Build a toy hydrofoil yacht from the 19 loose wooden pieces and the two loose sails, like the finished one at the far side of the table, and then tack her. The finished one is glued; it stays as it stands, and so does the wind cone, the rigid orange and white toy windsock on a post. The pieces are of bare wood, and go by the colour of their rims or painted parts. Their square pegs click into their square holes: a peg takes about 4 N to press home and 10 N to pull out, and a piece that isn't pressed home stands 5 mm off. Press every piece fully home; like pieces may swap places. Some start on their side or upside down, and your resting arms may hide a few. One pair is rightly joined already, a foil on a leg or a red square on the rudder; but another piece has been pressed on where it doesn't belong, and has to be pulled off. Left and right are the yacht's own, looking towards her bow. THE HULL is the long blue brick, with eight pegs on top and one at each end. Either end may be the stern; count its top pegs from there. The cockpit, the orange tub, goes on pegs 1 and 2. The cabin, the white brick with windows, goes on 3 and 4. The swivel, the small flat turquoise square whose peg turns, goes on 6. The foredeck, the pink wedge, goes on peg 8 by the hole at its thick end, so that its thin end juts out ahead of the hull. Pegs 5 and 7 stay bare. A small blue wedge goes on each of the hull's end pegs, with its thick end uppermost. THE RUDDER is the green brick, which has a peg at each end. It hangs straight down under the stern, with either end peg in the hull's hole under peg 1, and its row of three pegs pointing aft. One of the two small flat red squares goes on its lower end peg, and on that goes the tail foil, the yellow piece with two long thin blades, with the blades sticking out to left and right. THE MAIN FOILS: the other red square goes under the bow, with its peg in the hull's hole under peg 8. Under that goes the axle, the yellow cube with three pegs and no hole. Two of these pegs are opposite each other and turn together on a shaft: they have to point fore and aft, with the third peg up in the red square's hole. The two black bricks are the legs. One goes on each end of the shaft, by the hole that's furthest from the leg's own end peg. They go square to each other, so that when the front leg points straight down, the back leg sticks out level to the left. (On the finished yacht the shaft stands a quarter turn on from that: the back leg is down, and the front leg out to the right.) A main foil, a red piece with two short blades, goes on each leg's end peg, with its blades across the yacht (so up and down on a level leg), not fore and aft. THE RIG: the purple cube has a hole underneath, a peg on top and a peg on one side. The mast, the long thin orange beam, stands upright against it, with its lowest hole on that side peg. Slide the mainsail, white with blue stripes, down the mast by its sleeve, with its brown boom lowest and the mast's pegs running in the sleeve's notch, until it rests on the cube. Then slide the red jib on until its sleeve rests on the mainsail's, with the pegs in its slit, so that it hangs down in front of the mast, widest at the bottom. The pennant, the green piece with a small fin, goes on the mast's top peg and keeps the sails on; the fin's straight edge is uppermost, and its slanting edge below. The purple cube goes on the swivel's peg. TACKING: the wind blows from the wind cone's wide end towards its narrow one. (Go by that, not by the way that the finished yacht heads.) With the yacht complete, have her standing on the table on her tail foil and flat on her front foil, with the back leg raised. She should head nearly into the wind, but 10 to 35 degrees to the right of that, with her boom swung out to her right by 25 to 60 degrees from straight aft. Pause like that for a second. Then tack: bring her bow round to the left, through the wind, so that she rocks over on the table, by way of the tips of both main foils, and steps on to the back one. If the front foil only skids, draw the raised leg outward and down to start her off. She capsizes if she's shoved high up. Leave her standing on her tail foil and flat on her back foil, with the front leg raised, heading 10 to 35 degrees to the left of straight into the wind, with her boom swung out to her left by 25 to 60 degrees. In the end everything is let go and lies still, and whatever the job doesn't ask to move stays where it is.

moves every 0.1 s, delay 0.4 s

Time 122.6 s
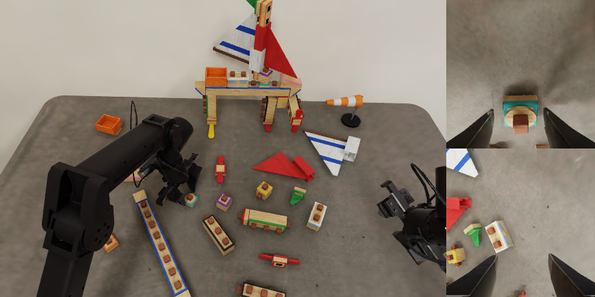C550 R587636320499587548551542425044 L483677357522597488549500587045

L500500500500499500470
L500500500500500499470
L501500500500500499470
hold
hold
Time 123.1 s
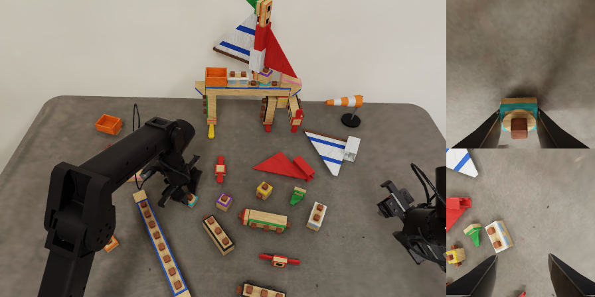C550 R587636320499587548551542425044 L484678357522597488549500587031

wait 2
L500490499
L500481499
L492474494500505501490
L484473488501511502490
L476477481501516502490
L472482477501519502490
L472486476500520502490
L473487476500521502490
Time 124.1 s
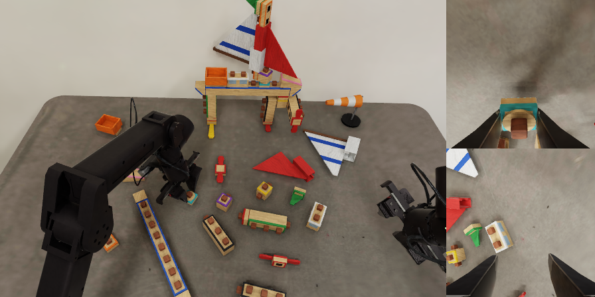C550 R587636320499587548551542425044 L483670355522597487553499585031

L475489477500519501490
L478491478500517501490
L486494487500512501490
L488495489500510501490
L488496488500510500490
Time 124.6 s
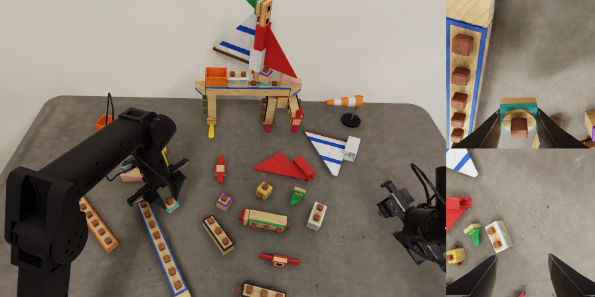C550 R587636320499587548551542425044 L471664344517597481575500566031

L488495489500508500490
L490497491500507500490
L491499492500507501490
L492500493501506501490
L494499496501504501490
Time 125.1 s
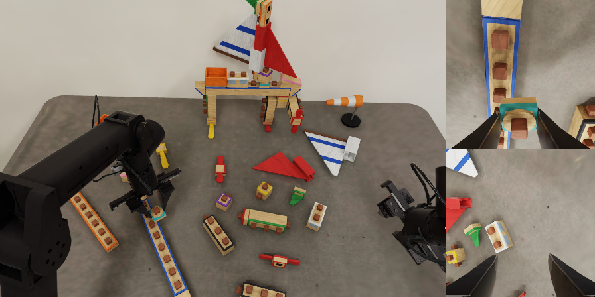C550 R587636320499587548551542425044 L465662338514597478584500554031

L496501500
L497504501
L497506501
L498505501
L498502502
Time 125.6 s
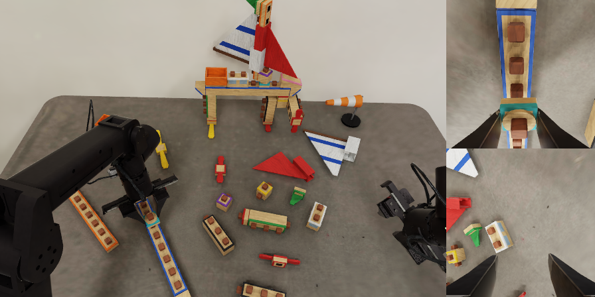C550 R587636320499587548551542425044 L463663335512596476587501549031

L498500501
L498500501
L498499501
L498499501
L498499501
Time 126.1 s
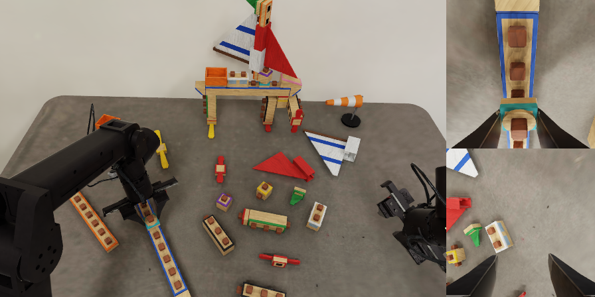C550 R587636320499587548551542425044 L463665335512596477587501549031

L498499501
hold
hold
hold
hold
hold
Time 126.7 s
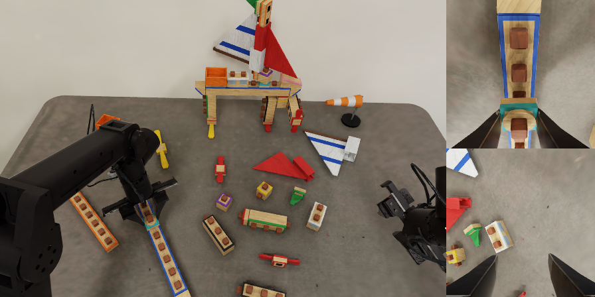C550 R587636320499587548551542425044 L462666335512597477588501548031

hold
L500502501500501499490
L500504501
L501506501
L501507500
L501507499
L501506499
L501508499
L500511500
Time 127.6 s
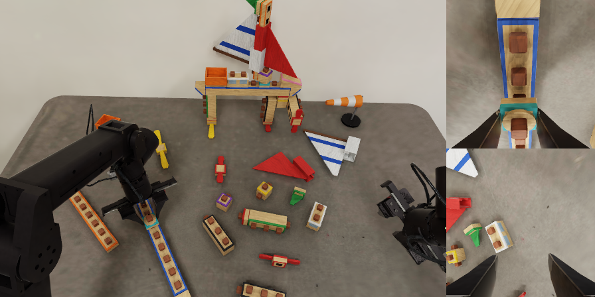C550 R587636320499587548551542425044 L462667335512597478588500547031

L499511500501502502490
L499508500503504503490
L498509500502503504490
L497510501501502503490
L497510500496498500490
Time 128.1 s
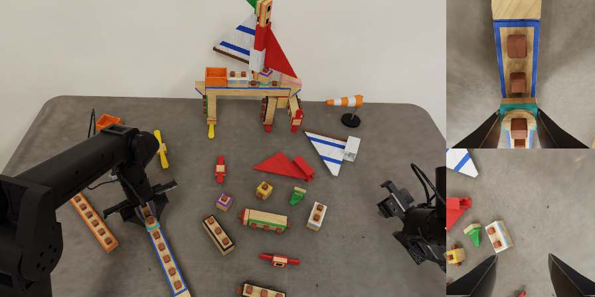C550 R587636320499587548551542425044 L462669335512597478588500547031

L498509500493495498490
L498509499494495499490
L499507499497497500490
L500502499500500501490
L501497499502502501490
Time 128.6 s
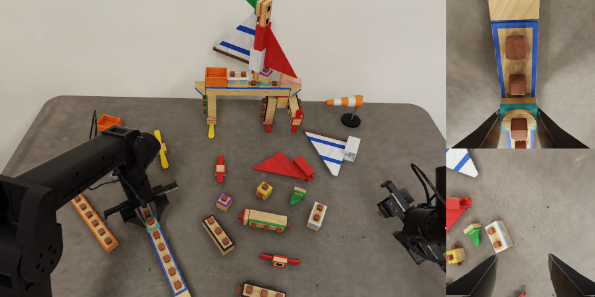C550 R587636320499587548551542425044 L462670335513596476588500547031

L500496499
L500494500
L501496500
L501498499
L502499498
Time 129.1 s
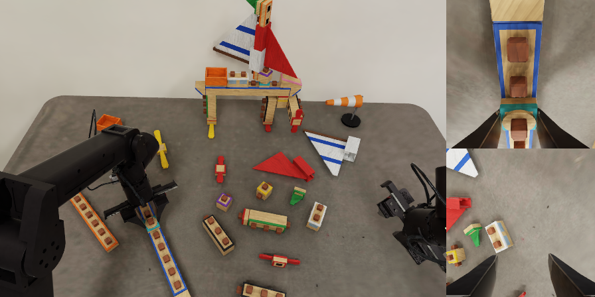C550 R587636320499587548551542425044 L462669335513596477588500547031

L502499497
L502499497
L502499497
L501499498
L501499498
L501499499
L501500499
hold
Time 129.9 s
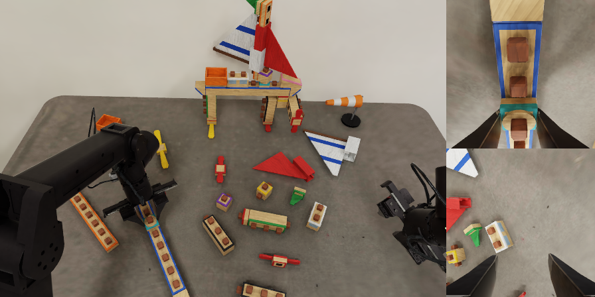C550 R587636320499587548551542425044 L462668335512597477588501547031

hold
hold
hold
L501502501
L500504501
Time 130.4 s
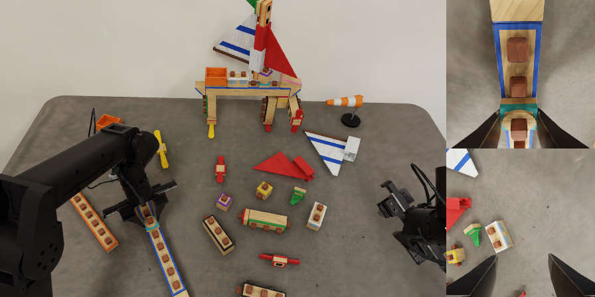C550 R587636320499587548551542425044 L462668335512596476588500547031

L500504501501500500516
L500503501500500500516
L500502501500500500514
L499502501
L498502501
L498502501
L498502501
L497489504
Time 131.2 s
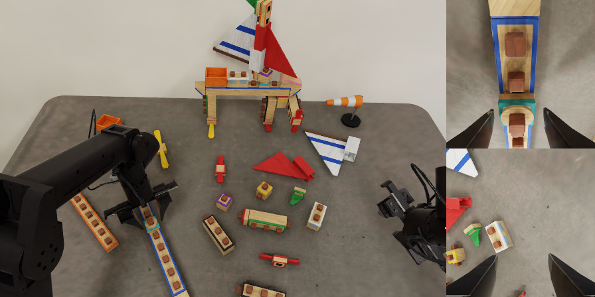C550 R587636320499587548551542425044 L463669335513596476588499547045

L496476506
L494475509501505501500
L493481509502510500500
L492491511503514499500
L492495513503517498500
L492498515504519498500
L493498516504521498500
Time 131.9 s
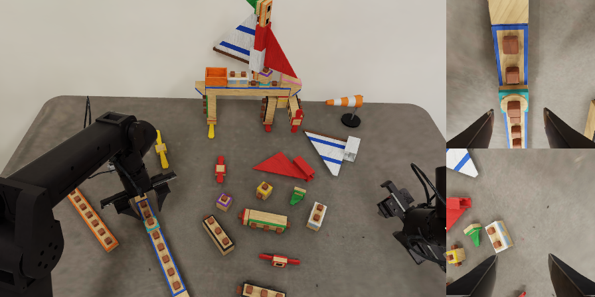C550 R587636320499587548551542425044 L461661339512597479592497540045

L492498517505522498500
L492499517505522498500
L491499517505522498500
L491500516504522498500
L491500516504523498500
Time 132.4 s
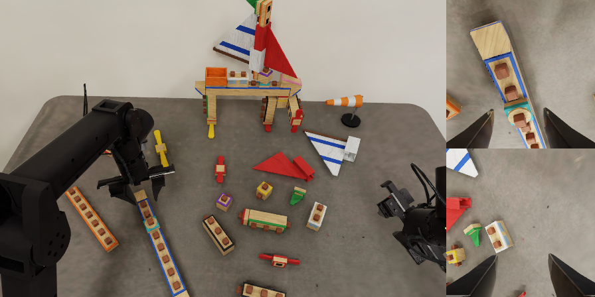C550 R587636320499587548551542425044 L458659347510598483599492510045

L491500515504523498500
L492500515504523498500
L491501515504523499500
L491501515504523499500
L491501515504523499500
